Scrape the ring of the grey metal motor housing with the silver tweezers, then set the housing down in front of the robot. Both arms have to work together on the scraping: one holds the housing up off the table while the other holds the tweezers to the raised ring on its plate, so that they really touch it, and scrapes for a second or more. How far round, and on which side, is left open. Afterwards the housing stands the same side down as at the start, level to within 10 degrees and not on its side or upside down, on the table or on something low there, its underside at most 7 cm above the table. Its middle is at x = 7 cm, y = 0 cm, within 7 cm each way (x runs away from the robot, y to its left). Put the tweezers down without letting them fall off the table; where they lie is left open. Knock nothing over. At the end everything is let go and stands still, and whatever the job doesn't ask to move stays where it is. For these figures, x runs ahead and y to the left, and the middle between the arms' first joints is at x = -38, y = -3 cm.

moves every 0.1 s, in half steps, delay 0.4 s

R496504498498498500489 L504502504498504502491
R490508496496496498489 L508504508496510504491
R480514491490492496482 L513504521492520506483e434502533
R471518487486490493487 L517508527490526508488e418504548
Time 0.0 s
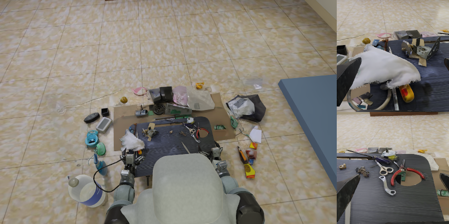C555 R552776385479527594598502522102e594750228 L444774377503526596600501497101e438752214

R465516486486488493482 L516506533487530511483
R463518484484486493487 L518510533485532511488
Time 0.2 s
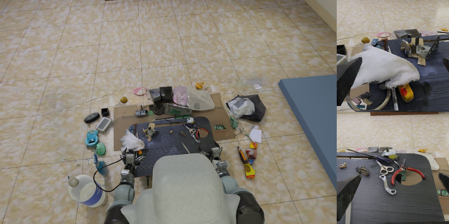C555 R552776385478528594597501523097e595750228 L445775378505528596600501494097e436752215

R465518484484486493481e533502528 L518506537487534511483
R465518486484486493487e533502532 L518508537487534511488
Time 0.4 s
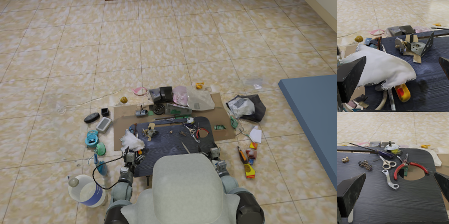C555 R550779384476533591597500525087e596750228 L447776379512531594599502486088e430753218

R463520486484486493482 L518510537487532511483
R463518486484486493487 L520510535487532511488
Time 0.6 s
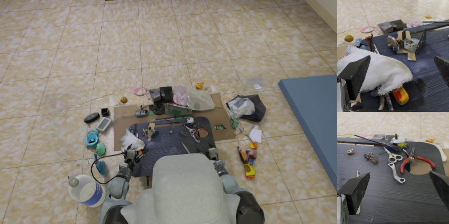C555 R546781382473538588596500529077e598750230 L450777382522537590597505475079e421753224

R465516486486486493482 L518510533488532509483e419468598
R469514489488488495487e532504542 L514508533488528509488e428462593
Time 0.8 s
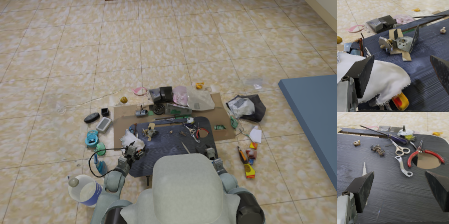C555 R543784380470545584594499534066e601750233 L452778385531542585592507462069e413753232

R474510491490492498492e534498538 L507510524492520508492
R480508493492492496492 L511508519494516506493
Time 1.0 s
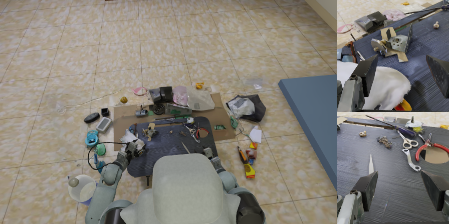C555 R540786379468551580592499538056e603751236 L455779388540547579587508451060e405751241

R480508493494494498494 L509508514494514504494
R484506495494494498500 L505504516494512504500e470474549
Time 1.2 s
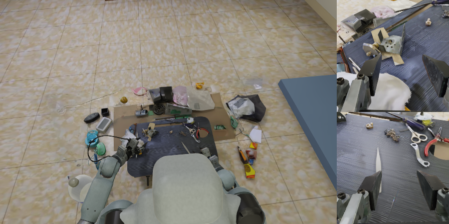C555 R537788377465555576591499542046e605752240 L457780391547552572581508442050e398748250

R486508493494494498500e556480551 L503506514494510506500e470470545
R490506498496494496500 L503504512496510506500
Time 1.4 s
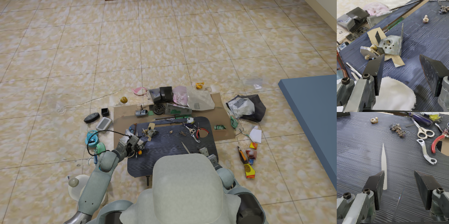C555 R535790376464558573589499545041e608752243 L458781393550555567576508436045e394746257

R486508495496496498500 L508504510496510504500
R488508495496496498500 L505506512496510504500
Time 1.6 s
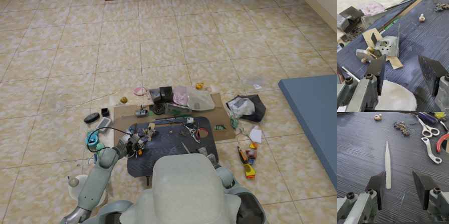C555 R533790376463560571589500547037e610752246 L459781395553557563573508432042e392745261

R492506496e540478542 L502504508498506502500
R496502498e531482531 L498502504e487482511
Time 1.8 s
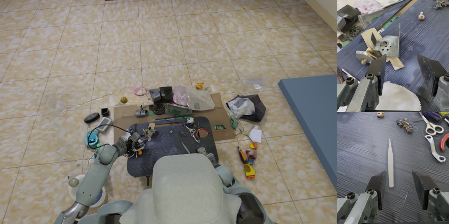C555 R532791375462562569588500548036e615750250 L460781396554559560570508429041e389742265

Le488484505
hold
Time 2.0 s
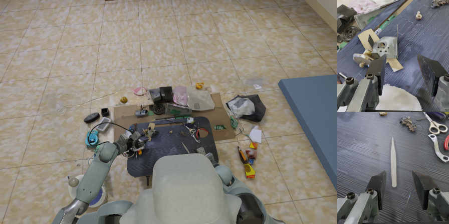C555 R531792375462563568587500549036e618749254 L461782397556560557567507427041e388741268

hold
hold
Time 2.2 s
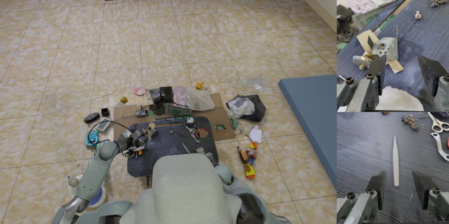C555 R531792374462564567587500550036e621747257 L461782397556561556566507425041e388740270

hold
R496506506498500500493 L506506510498500500494
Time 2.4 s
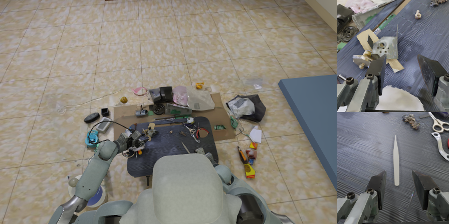C555 R530792374462564567587500550036e622746258 L461782397556561556566507425041e387739270

R491512514498500500493 L513510517496500500494
R485522523500500500491e508506546 L529522531496500500492
R481528529500498500495e511504559 L536528540494500502495e519516557
R487522519 L527522527e508502542
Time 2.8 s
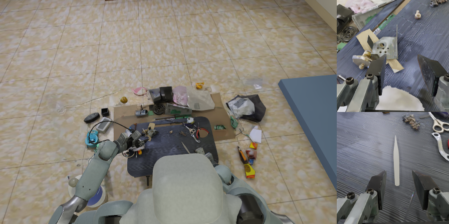C555 R530792374462564567587500550035e622747258 L461782398556561556566507425040e387739271

R491516516 L519518525
R489516514e510494539 L521522523
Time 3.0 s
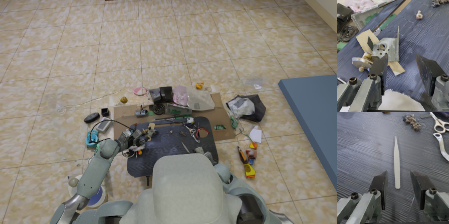C555 R529794376462564566587500550030e621748261 L463784400556562555566507425036e388741274

R491516516e516490545 L525522521
R498512508 L513512513e501496522
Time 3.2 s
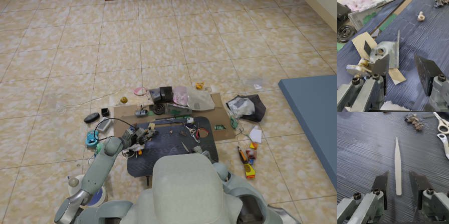C555 R527796379461564566586500551027e622748266 L466786403556563554566505425033e390742279

R496510504 L510512510e497490520
R498510504e513488529 L508514510
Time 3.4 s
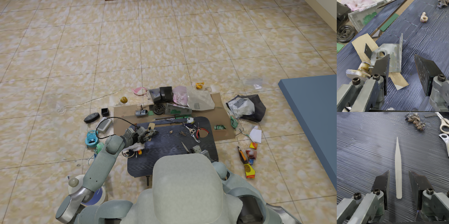C555 R526797380461564566586501551027e623748268 L468788406555564554566505425033e391743282

R498508506e518482535 L512514511
R500506506 L512512509
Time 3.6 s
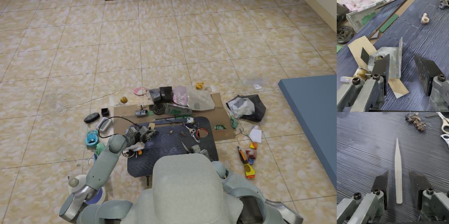C555 R526799381461564566586500551027e624747272 L470790408556564553566505425033e392744284

R496506504 L510510508
R498508504 L510510508e497490518
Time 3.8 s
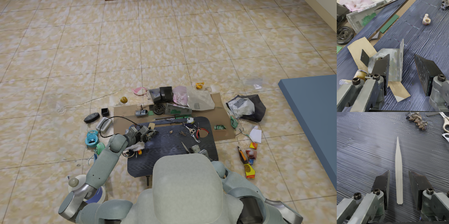C555 R525800381461564566586501551027e625747274 L471791409555564554566505425033e392743285

R496508504e513486529 L510510508e495488520
R498504504e516480535 L506508506
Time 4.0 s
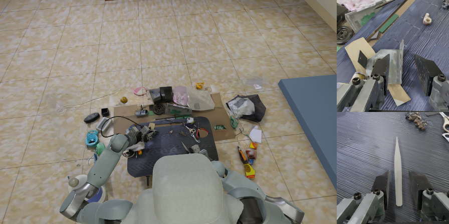C555 R525800382461564566586500551027e626745277 L472792410556564553566505425033e393743286

L504506502
hold
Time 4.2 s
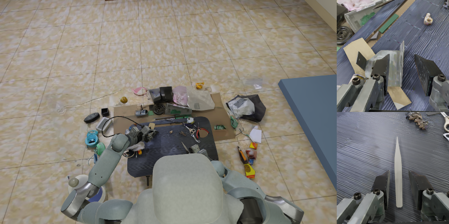C555 R525801382461564566586500551027e626745278 L473793410556564554566505425033e393744287

hold
hold
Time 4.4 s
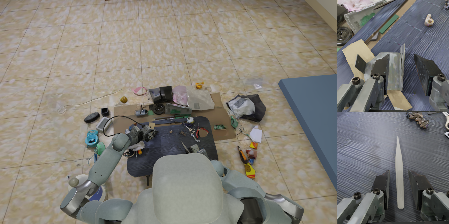C555 R524801383461564566586501550027e627744280 L473794411556564554566505425033e392742289

hold
hold
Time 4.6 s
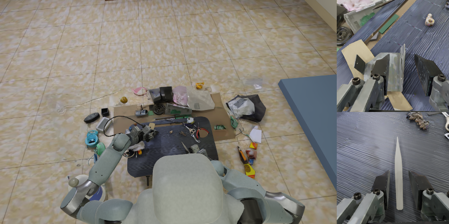C555 R524801383461564566586500551027e628743282 L473794411555564553566505425033e393742289

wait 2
R500504500
R500506500
R500506498
R498504498e509488518 Le490486508
R498506498e511486523 Le488482509
R500508500
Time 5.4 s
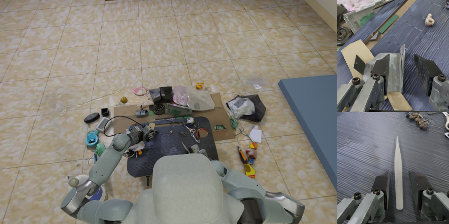C555 R525802383461564566586500551027e628743282 L474794411556564553566505425033e393743289

R500500500 L500500500
R500500500
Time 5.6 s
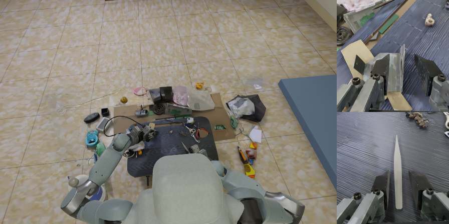C555 R525802383461564566586500550027e628743282 L474794411556563554566505425033e392742290

hold
hold
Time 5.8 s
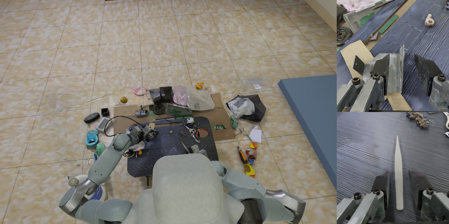C555 R524802383461564566586500551027e629741284 L474794411556564554566505425033e391741290

R500500500502500500474 L500500500500500500468
R500500500502500500474 L500500500500500500468
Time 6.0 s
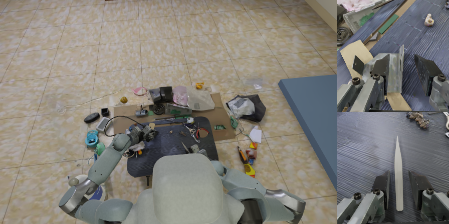C555 R524802383461564566586500551027e630741284 L474795411556564553566505425033e391740290

R500502498500500500483 L500500500500500500478
R500502498500500500492
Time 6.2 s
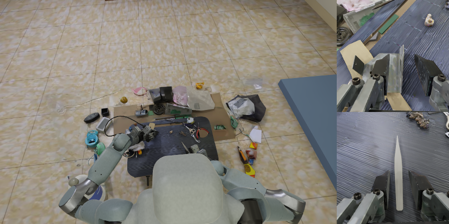C555 R524802383461564566586500551027e630741285 L474794411556564553566505425033e391740290

R500502498500500500492
R500502498500500500492
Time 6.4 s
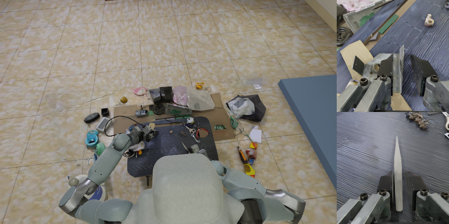C555 R524802384461564567586500551013e630741284 L474795411556564553566505425013e391740290

hold
hold
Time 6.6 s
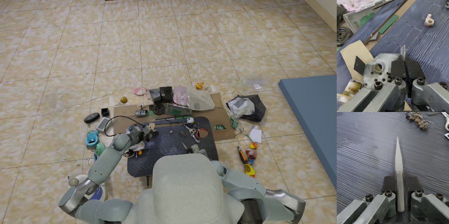C555 R524802384461563567586500551009e630741284 L474795411556564554566505425002e391740290

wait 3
R500494498 L500490500
R500486498 L500482500
R498468498498496500492 L504464494502504502499
R496452500498494498492e519472529 L509452486502508502499
R490440500496486496492e524460545 L521450469504518504499e472458509
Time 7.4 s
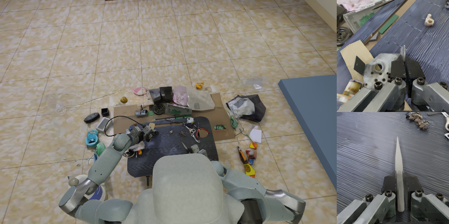C555 R524802383461563567586500551009e630741284 L474794411556564553566505425002e391740290

R482438493494478492492 L530458453504526508499e469452511
R480436493494474490492 L539468442503532512499
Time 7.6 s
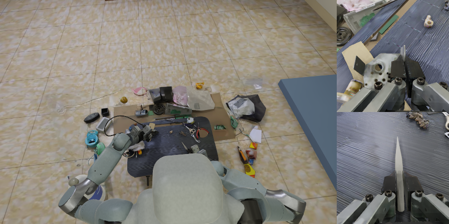C555 R525801382461564566586500551009e630740285 L474793411555564553566505425002e391740290

R480434493494472492492e521440565 L543472438505532512499
R490452502498484496492e521440557 L526482461504520506499
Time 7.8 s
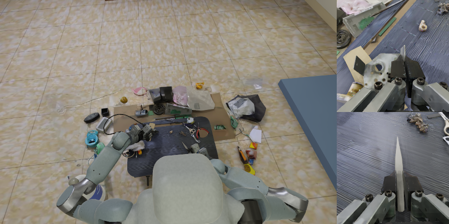C555 R524797382460566563585500553009e632738287 L475788409557564551563506423002e389737291

R492456500498482492492 L526488461504522506499
R483454485490474490492 L530490451504530510499
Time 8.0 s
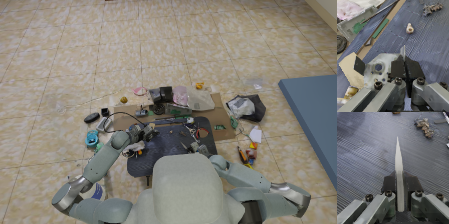C555 R523793380457570557580499560009e634733292 L478785404559566546555509417002e386733292

R482438493493470488492e513360603 L537490444504534510499e491470522
R486438495495470488492 L535494448506534510499e493472524
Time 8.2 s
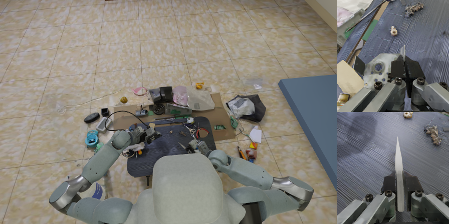C555 R521788379455572552574499567009e636728297 L482783399561567542546512412002e385730293

R484452501495474488492e488370586 L528500451503532512499
R485466511497480488492e479396573 L528498457504526510499
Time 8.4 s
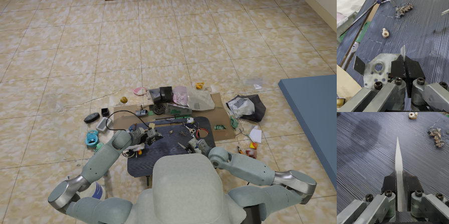C555 R520785377453575546570500572009e637721304 L484782395563569537539514409002e384728293

R485480513498484492492 L523496469504520506499
R483494513500490496492 L517496477502516504499
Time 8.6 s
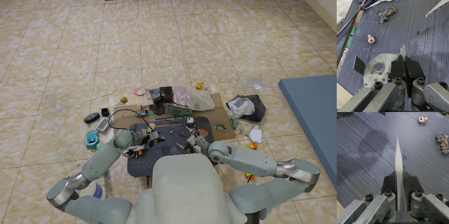C555 R518780376451578539562500578009e638709313 L487781389564570530527517405002e383726295

R483502513498494496492e478470535 L511498484502510502499
R484504509498494498492e476466535 L510498490502506502499
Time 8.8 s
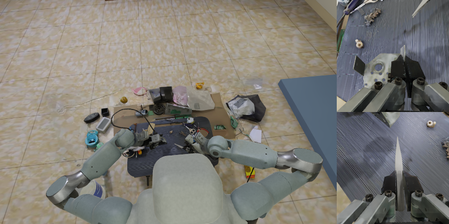C555 R516777375451581532556500583009e637699320 L490782385564573525516518403002e383724297

R487500513500494498492 L509500488500506502499
R490502510 L508498490500506502499
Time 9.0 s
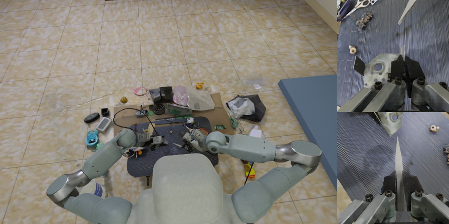C555 R515775376452582529552500586009e635693325 L492781382564574521510520402002e383723298

R486502509500496498492 L504498494
R486502507e479464527 L504498496
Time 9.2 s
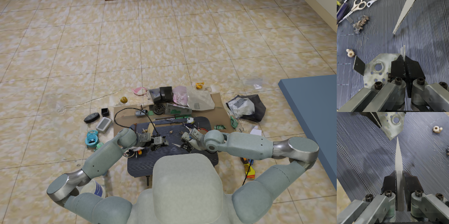C555 R513776377452583527550500587009e633691329 L492781381564574520507520402002e383723299

R490502508500496500492e479454525 L502498496
R498498506
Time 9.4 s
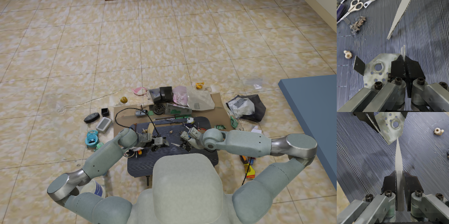C555 R512777378452584526548500588009e631689331 L493781380564575519505520402002e383723300

R502498504
R498496502
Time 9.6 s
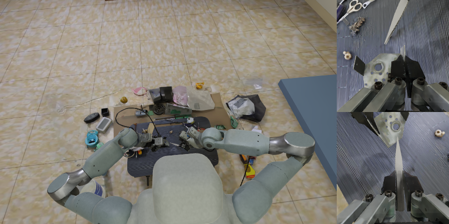C555 R510777378452584525547500588009e630688333 L493781380563575518504520402002e384723300

R496496502
R496496502
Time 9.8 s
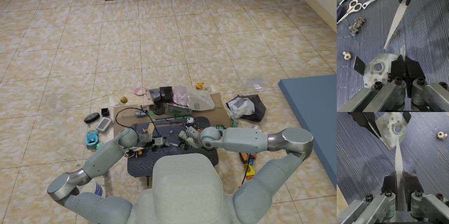C555 R510777379452584525546501589009e628684335 L493781379564575518504520402002e384723300

R496496502
R498496502
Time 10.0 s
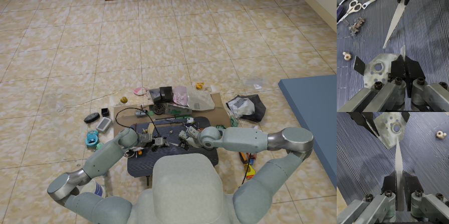C555 R510777379452584525546500589009e628683335 L493781379564575518504520402002e383723300

R498496500
R498496500
R498496500
R498496500
R498496500
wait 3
R494506504
R486512507
R484518507e471480531
R486518507e469470531
R494518508
R494518508
